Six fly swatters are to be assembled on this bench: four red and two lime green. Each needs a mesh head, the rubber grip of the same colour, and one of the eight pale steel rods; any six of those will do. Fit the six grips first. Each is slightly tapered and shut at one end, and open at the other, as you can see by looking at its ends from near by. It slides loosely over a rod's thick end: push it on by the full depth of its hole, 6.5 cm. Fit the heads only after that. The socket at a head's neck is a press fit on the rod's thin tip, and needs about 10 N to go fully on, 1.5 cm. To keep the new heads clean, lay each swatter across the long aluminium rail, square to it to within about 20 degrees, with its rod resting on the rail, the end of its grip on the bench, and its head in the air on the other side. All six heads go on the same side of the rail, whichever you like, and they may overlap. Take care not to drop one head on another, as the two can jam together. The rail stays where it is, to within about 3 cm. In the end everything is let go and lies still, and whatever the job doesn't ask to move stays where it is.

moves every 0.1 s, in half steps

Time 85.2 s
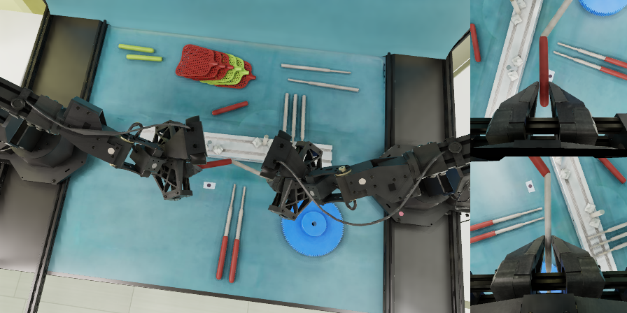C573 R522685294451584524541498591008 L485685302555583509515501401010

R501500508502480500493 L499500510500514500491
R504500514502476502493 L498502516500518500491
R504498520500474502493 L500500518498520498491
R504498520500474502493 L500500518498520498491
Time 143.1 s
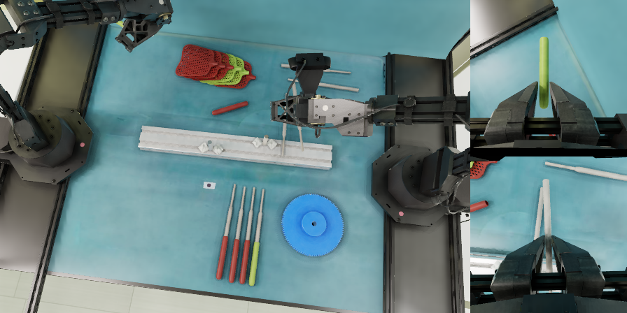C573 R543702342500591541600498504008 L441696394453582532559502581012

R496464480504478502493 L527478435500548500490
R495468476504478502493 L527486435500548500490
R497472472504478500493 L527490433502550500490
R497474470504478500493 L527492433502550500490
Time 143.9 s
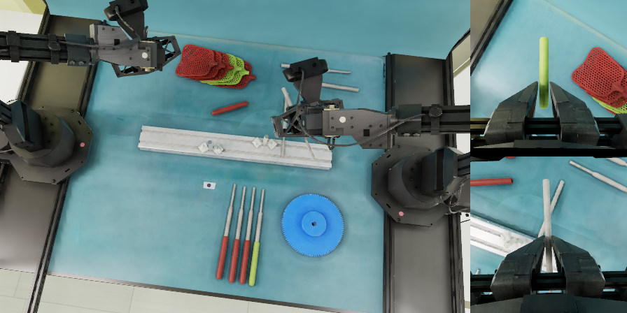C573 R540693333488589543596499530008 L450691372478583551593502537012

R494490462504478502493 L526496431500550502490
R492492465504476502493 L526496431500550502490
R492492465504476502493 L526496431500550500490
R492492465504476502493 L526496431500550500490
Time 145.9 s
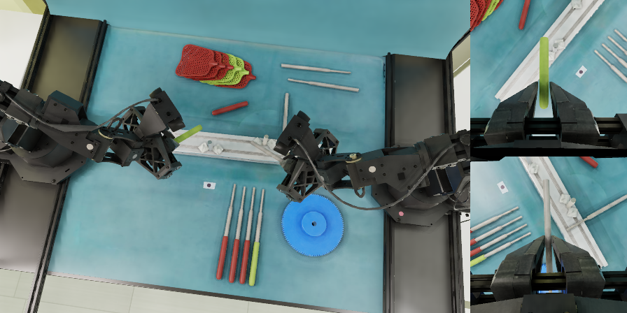C573 R530686304457585531556498583008 L472686315546583530551502414012

R490494463500478504493 L538492425498546498490
R490492465500480504493 L536494431498544498490
R493494473500484502493 L530496446498532498490
R490494481500490502493 L532496462498524498490
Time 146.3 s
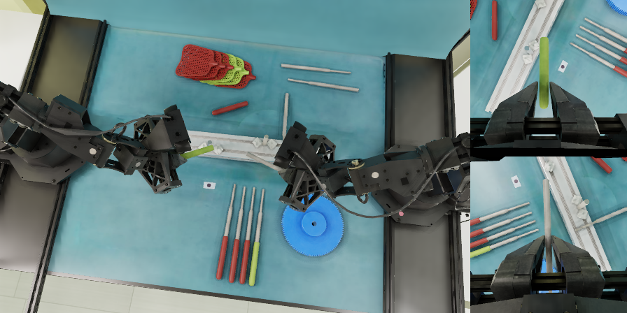C573 R529686299453584527547497588008 L477685307551584519531502405012

R486492483498492504493 L533498472498520498490
R486494485498494504493 L534500480498518498490
R486494485498494502493 L533498486498514498490
R486494487 L527498489498512498490
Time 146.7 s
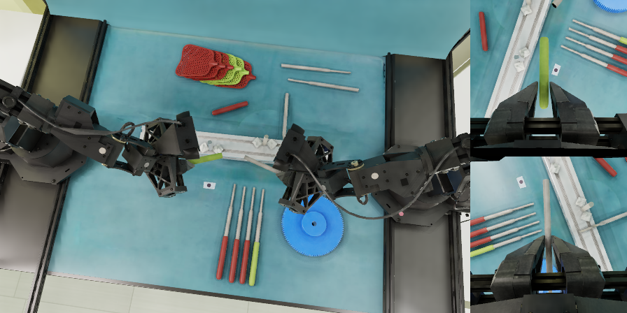C573 R528685298452584525544498590008 L481685304553584514522502403012

R486494487 L525498489498510498490
R487494489500496502493 L521498490498508496490
R489494491 L517496490498506496490
R491496493 L513498490
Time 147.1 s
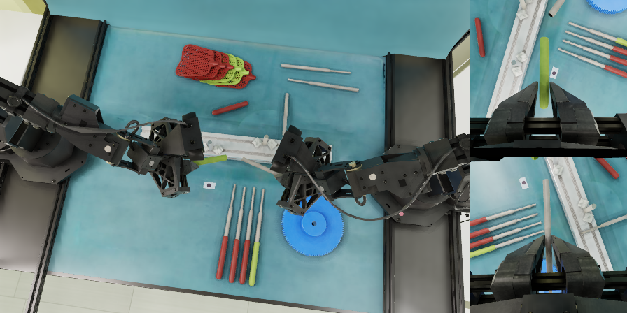C573 R527685297452584525543498590008 L483685304553584512519501402012

R491496493 L511498491
R491496493 L511498493
R491496493 L511498493
R489494493 L511498493
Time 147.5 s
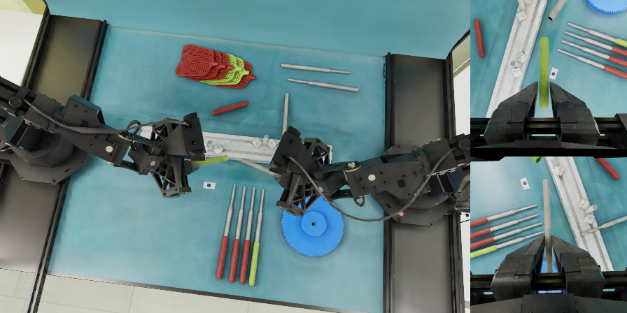C573 R526685296451584525543498590008 L483685304553584511519501402012

R491496495 L511496493
R494498499 L511496493
R496500498 L511498491
R496500498 L511498491
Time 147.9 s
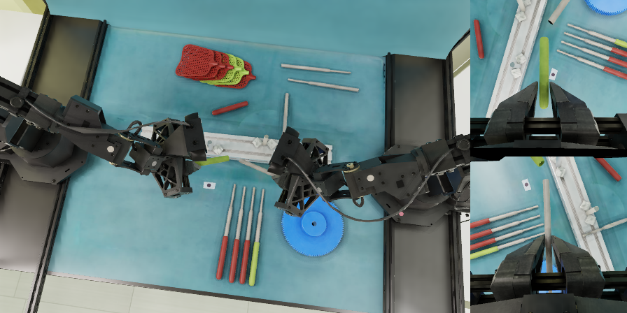C573 R525685296451584524542498591008 L484685303553584511519501402012

R494498499 L511498491
R494498499 L509498493
R496498498 L509498493
L509498493
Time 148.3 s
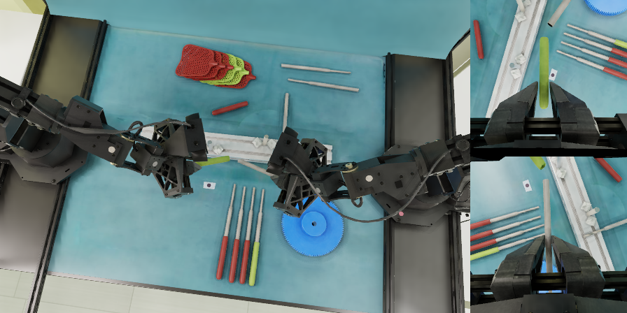C573 R525684296451584524542498591008 L484685303554584511519501402012

L509496493
L506498495
L504498496
L502498498
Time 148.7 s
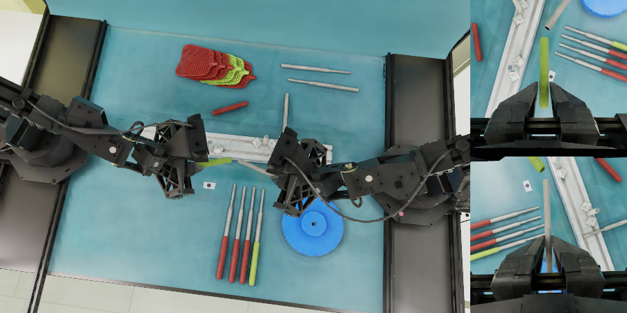C573 R524684296451584524542498591008 L485685303554583510518501402012

hold
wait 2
R494500499494508503493
R487498495490514503493
R483496494487520506493
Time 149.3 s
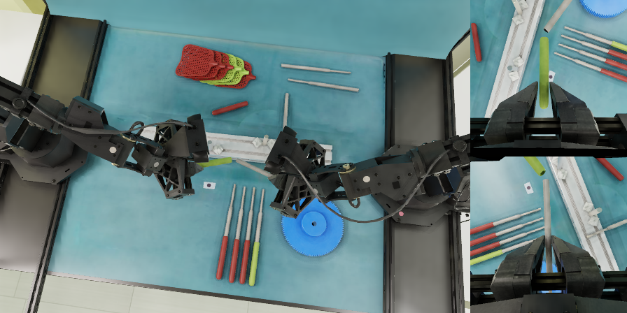C573 R523684295451583524546502589008 L485685303554583510518500402012

R483496492487520506493
R487498495492514503493
R490500499496506502493
R494500501
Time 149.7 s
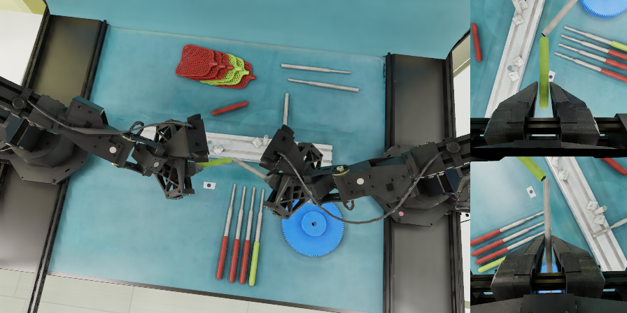C573 R521684294451584524552506585008 L485685303554583510518500402012

R496500502
hold
hold
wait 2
R500500502504494498493
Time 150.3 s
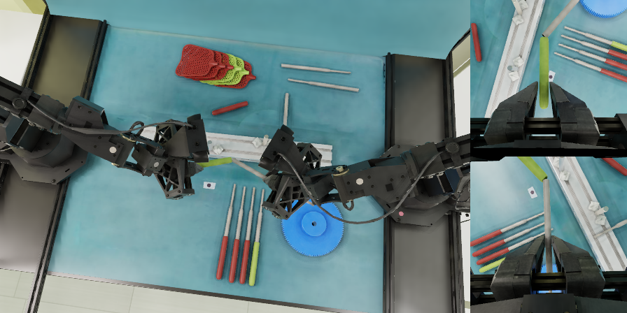C573 R520684294450583524551506585008 L485685303554583510518500402012

R502500502511484495493
R500500502513482494493
R500500500511482495493
R500498498506488497493
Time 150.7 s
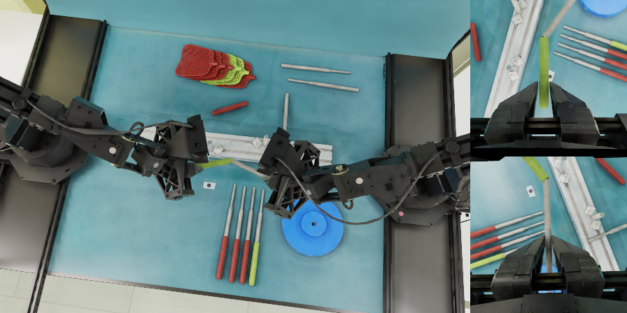C573 R521684295451584525544499590008 L485685302554583510518500402012

R498498498504494498493
R498500500502492500493 L500502504500504500490
R500500504502486500493 L501502506500508500490
R501502510502480502493 L499502512500512498490
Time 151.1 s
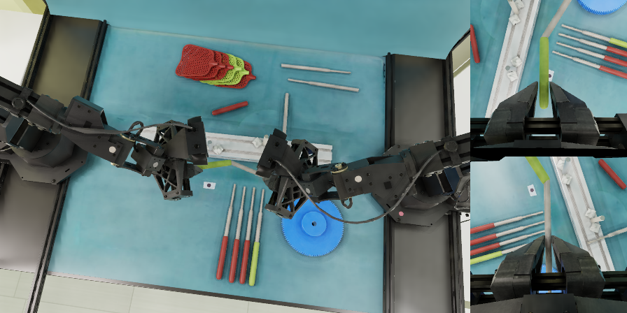C573 R520684295450584523539498592008 L485685302554584508513501401012

R504502514504476504493 L500500516500516496490
R504500516503474506493 L502500518499518494490
R506500513502474504493 L502498516499518494490
R504500516501478506493 L502500516497518494490
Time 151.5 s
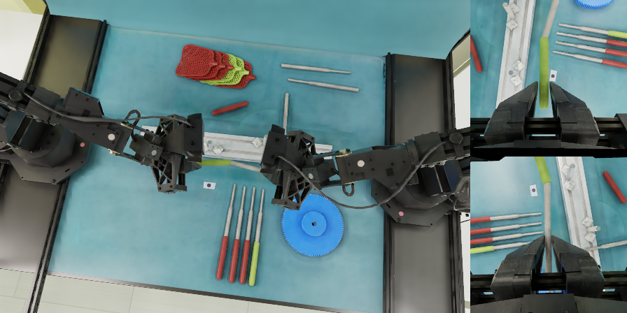C573 R520685298446583517524496597008 L485685304557582501500501400012

R504502514499480506493 L502500516497518494490
R505502507498486504493 L501500512498510496490
R507502507498490502493 L499502510498508498490
R507504507498488502493 L499504506498512498490
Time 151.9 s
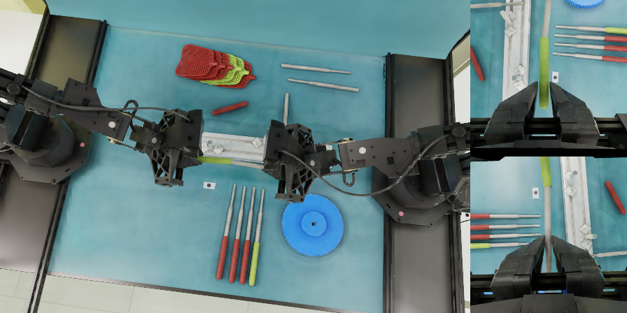C573 R520684300443581512515496599008 L485685306559581496491502400012

R503504508496492502493 L499506508498508498490
R501504506 L499504508496504500490
R502504502 L498504504
R504504500 L496504500
